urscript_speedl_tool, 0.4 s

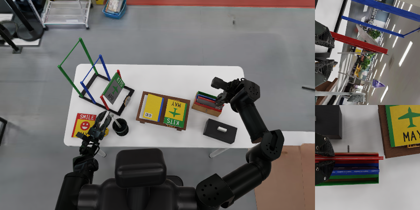R 371 1149 483, -21 97 8, 33 -1 94, 7. L -281 1218 437, 41 -9 91, 86 -31 -41, 24. Camera 1315, 2 93 37, 100 -2 0

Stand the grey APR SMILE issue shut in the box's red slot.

speedl(in_tool([-0.015, 0.000, 0.058, 0.00, 0.00, 0.00]), a=5) # right
rq_move(255) # right
speedl(in_tool([0.000, 0.000, 0.000, 0.00, 0.00, 0.00]), a=5) # left
rq_move(191) # left
